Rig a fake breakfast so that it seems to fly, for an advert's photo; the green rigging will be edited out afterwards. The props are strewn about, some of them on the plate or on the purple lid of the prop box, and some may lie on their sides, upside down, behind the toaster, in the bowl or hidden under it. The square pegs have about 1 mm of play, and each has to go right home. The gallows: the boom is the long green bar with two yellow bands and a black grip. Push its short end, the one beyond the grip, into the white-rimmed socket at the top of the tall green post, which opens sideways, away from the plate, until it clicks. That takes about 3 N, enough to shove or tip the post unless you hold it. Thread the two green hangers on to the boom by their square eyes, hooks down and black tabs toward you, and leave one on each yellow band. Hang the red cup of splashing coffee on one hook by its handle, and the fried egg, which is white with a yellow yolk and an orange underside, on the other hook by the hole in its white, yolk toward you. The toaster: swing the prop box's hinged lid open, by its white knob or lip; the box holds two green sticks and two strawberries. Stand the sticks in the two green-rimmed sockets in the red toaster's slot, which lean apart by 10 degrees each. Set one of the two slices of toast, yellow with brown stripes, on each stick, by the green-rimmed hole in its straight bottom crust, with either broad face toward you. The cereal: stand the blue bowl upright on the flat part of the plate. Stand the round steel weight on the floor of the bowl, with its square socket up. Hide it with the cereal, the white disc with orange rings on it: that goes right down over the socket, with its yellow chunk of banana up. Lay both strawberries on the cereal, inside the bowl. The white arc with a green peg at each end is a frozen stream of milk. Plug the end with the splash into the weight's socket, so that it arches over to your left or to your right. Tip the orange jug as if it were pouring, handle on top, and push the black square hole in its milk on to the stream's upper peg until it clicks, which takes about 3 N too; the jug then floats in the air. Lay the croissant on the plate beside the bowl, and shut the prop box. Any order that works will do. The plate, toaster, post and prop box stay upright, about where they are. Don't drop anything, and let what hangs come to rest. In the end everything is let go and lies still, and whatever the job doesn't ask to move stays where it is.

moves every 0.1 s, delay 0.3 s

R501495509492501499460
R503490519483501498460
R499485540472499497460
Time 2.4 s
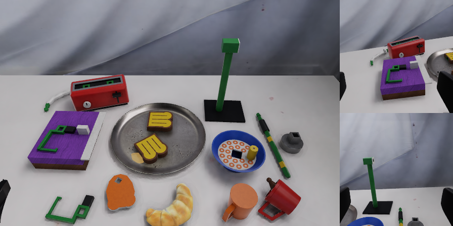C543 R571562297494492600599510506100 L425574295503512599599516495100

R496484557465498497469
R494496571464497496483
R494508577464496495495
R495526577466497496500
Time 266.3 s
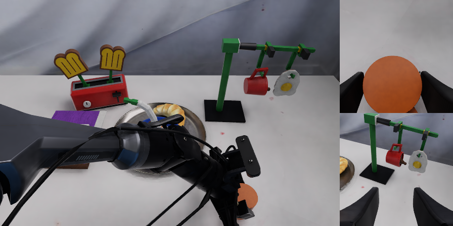C543 R577564320471534589594494533035 L536613306566575502503500400056

R434501550495464495500 L498472498500501500460
R428508542495466494500 L494467494
R425513536496468494500 L491464488
R422518527497470494500 L474465470
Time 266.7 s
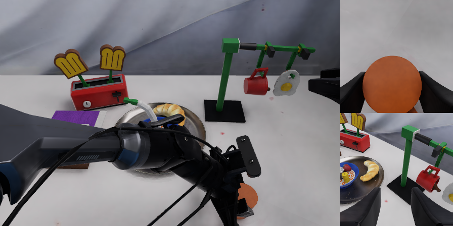C543 R559561341436540566571497571033 L536613307564576502503500400053

R421522521497472494500 L457470451
R421525512498474494500 L449475456495495499490
R421526507498475494500 L451477471492489498490
R421529499499476494500 L455475499485477496490
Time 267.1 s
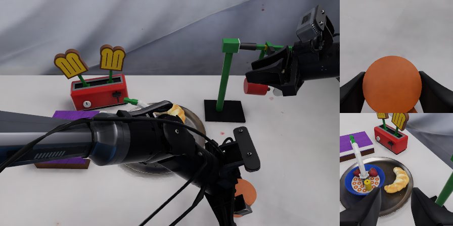C543 R536566351421546541546499589033 L530603301565576502503500400053

R422530494499477494500 L455473520479468495490
R434526490500481495500 L457470536473461493490
R446522489501484496500 L458469541470459492490
R469511492502490497500 L455470542468458492490
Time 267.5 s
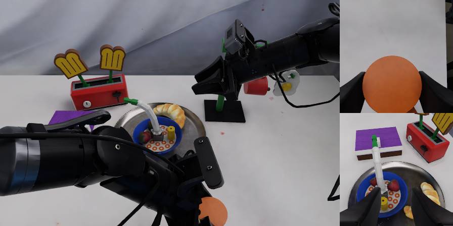C543 R506578354415551512516502599033 L512596294565576505521488403053

R487502496502495498500 L453469541469458492490
R497497499502498499500 L450468538470458491490
R499495500 L447469535470459491490
R499496500 L444470530470459490490
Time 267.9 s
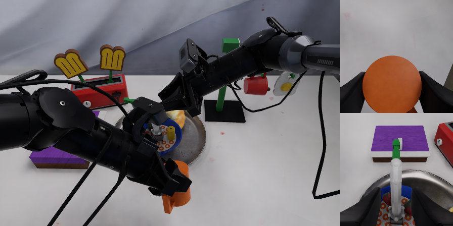C543 R493585350416554500502503600033 L499589307567574511557459429053

R499496500 L442471526470459490490
R499497500 L441472520471458489490
R499498500 L441472517471458489490
R499498500 L448476517472458489490
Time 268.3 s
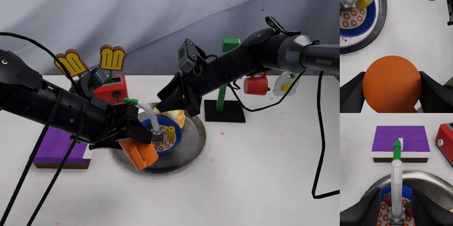C543 R492584350416554500502503600033 L479580322566573520575435490053

R499498500 L454478519472459489490
L469483522477464489490
L481488524480469490490
L497500539480470489490
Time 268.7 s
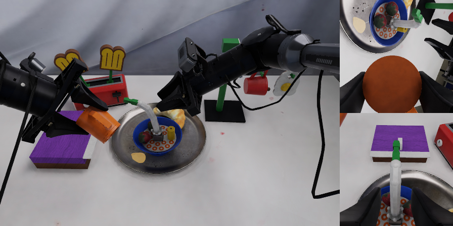C543 R493584351416554500501502600033 L462574328562573528562432540053

L508507553479468487490
L512515551486477490490
L512519543494487495490
L507511525500495498490
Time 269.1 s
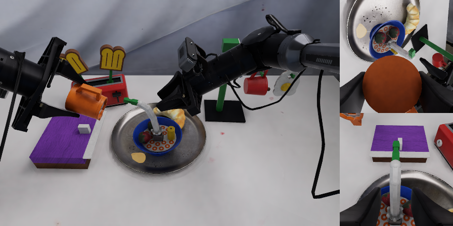C543 R493584351416554500502502600033 L457572341559574532529443577053

L505501513502498498490
L503494506502499498490
L502492504
L502493503
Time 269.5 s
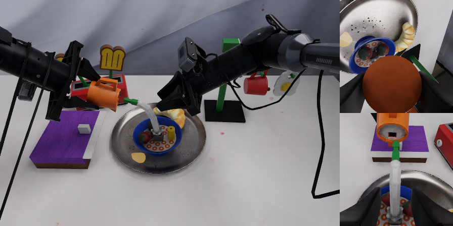C543 R493584351416554500502502600033 L459579350557575533518449584053

L502493502
L501494502
L501496502
L500497501
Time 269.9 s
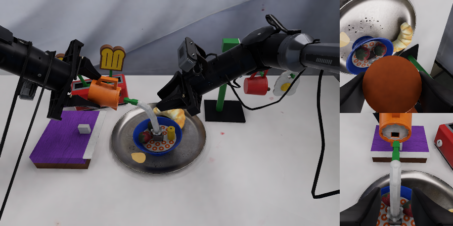C543 R493584351416554500501502600033 L460579351558574534517448584053

hold
hold
hold
R494507500501501499500
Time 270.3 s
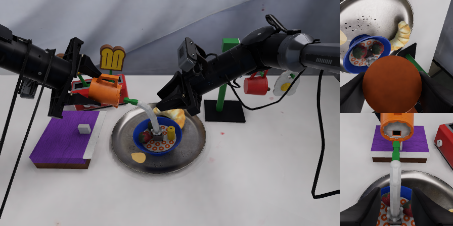C543 R492584351416554500501502600033 L460578351559573535517447583053

R489513500501502498500
R486517500501503498500
R488518500500503498500
R491517501
R493517502
R494517503
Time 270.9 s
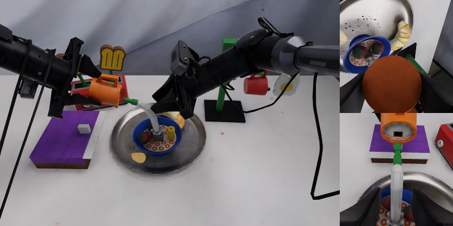C543 R489586350417556502503500600033 L460578351559573535517447583053

R495517502
R495516502
R495515502
R495515502
